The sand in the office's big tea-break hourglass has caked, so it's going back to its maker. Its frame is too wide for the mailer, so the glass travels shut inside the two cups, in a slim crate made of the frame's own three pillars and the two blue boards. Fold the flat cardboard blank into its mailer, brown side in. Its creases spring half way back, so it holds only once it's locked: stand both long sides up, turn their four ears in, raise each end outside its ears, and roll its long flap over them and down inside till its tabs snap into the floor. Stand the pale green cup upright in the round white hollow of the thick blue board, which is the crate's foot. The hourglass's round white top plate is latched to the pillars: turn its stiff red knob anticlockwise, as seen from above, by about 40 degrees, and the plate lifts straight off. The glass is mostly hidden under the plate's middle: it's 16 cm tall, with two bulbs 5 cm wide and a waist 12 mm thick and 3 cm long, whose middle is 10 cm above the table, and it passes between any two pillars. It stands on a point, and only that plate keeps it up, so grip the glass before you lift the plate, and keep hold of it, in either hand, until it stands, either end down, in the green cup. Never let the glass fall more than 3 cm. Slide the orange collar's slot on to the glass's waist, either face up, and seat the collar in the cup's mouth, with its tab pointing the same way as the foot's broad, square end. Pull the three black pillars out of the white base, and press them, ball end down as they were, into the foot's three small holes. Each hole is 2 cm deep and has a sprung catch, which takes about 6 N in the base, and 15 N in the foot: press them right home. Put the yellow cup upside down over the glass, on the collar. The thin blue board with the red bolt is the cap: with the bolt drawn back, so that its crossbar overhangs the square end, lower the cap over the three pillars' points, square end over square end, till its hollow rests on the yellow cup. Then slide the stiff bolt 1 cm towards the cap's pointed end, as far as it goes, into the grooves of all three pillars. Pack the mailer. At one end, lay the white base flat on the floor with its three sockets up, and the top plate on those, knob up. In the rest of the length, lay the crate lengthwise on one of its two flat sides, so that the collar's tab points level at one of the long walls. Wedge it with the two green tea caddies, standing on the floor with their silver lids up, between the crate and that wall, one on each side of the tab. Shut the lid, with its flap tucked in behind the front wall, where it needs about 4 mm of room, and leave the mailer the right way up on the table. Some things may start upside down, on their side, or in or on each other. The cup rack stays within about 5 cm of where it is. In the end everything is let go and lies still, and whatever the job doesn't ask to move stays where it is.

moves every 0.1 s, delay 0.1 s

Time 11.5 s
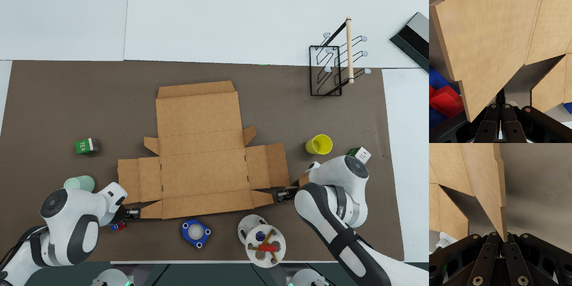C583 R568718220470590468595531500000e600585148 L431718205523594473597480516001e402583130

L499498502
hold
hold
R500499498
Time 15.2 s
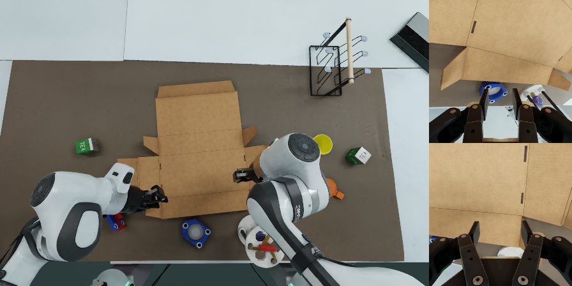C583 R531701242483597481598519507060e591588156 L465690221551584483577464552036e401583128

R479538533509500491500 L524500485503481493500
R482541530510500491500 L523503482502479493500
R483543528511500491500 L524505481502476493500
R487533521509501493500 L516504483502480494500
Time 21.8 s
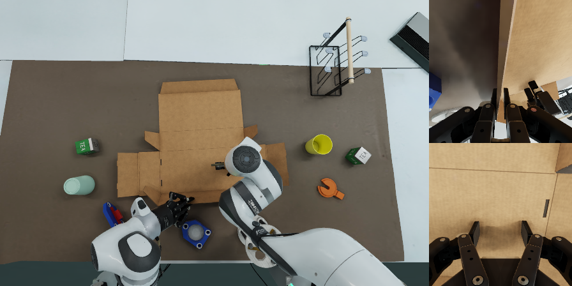C583 R524724254499600501599500510060e582597170 L486711222564570530490468594004e412584135

R503513494 L500501493
R503513494 L500501492
R503513494 L500501492
R503513494 L500501492
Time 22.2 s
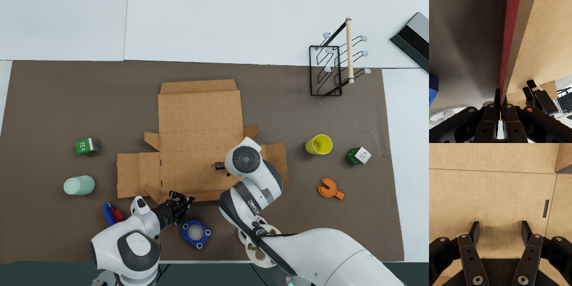C583 R523724254499600501599500510060e582597170 L486710222565570530490469595004e411584135

R503513495 L500501492
R503513495 L500501492
R503513495 L500501492
R503513495 L499501493
R503513495 L499502494
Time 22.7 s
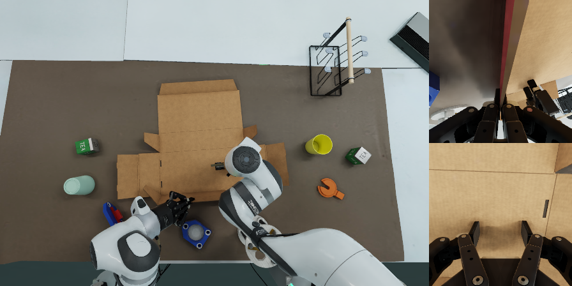C583 R523724254499600501599500510060e582597170 L487710221565570529491469595004e411584135

R504513496 L498502496
R504513496 L498502498
R504513496 L498502498
R504513496 L498502498
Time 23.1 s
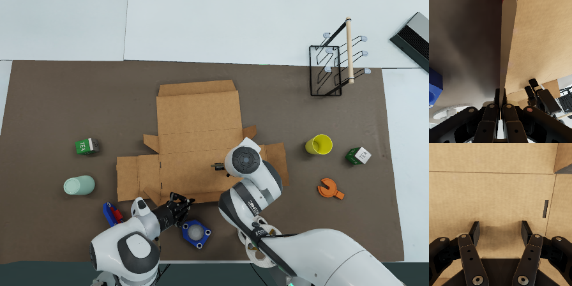C583 R523724253499600501599500510060e582597170 L487710220565570529491469595004e411584134

R504513496 L498502498
R504513496 L498502498
R504513496 L498502498
R504513496 L498502498
R504513496 L498502498
R504513496 L498502498
R504513496 L498502499
R504499496 L499501499
R504486496 L500500500
R504471496
R504456497
R503445498 L498500502
R502435498 L498495503495500501497
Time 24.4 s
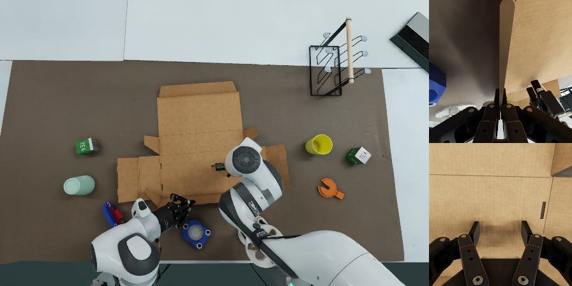C583 R524720253501600500599499510060e583595167 L487710219565570528492470595004e411584133

R500432497 L498490502489500500497
R499435496 L498486501486500499497
R504438493498501502514 L497482501485499498497
R511441491498500502514 L497479503485499498497
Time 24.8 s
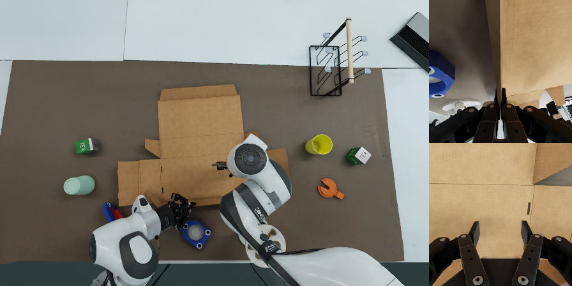C583 R525705253502600502600498509060e586591161 L488709216565574515494486599004e410584132

R515444489498500502513 L497477505486498498497
R523449485499499503500 L497476508487498497497
R530453481499499503500 L498475511487497497497
R535458478499498503500 L498475514487497496497
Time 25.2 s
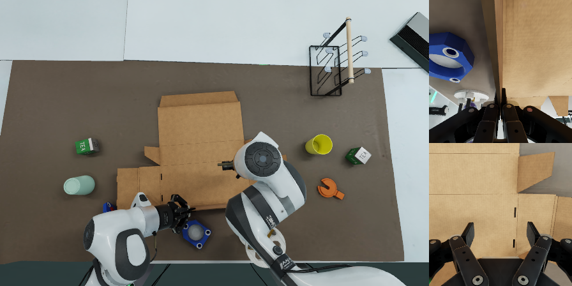C583 R531693252502600502600498508074e589588154 L487706212565576500494505600004e408583130

R540463474499498503500 L500475517487497496497
R542465472499498503500 L501475520486497496497
R542468472499498503500 L501475521486497496497
R543470471499498503500 L502474524486498496497
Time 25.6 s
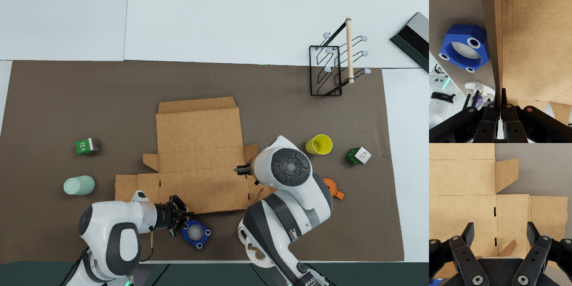C583 R543687248503600503600497507074e594585145 L486702209566574486493524597004e407583130

R543471471499498503500 L503473526486498495497
R542472471499498504500 L504474529486498495497
R542473471499498504500 L504473533484498495497
R542474470499498504500 L504472536481498495497
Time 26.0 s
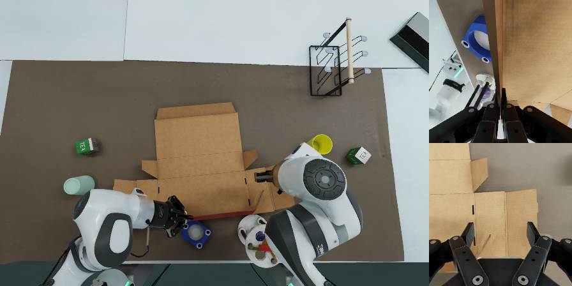C583 R556683243504600503600496507074e599583135 L486696207566570473493541591004e407583132

R531478474499498504500 L505477538485498495497
R526479476500498505500 L505478541484498494497
R523481478500498505500 L505478542481498494497
R516483482500498505500 L504477545478498493497
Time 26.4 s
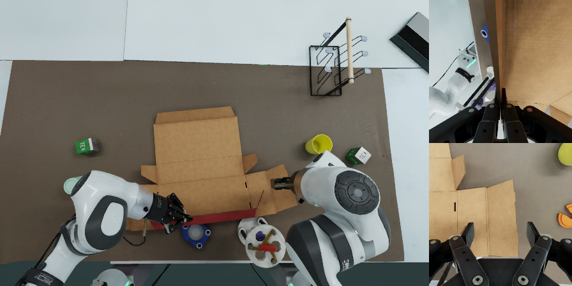C583 R567680238504600504600496507074e602582127 L486689208567562460492560580004e407584140

R508484486500498505500 L503477551477498493497
R502485489499498504500 L501481561476498493497
R498485491499498504500 L500484569476498493497
R497486492499498504500 L500489576476498493497
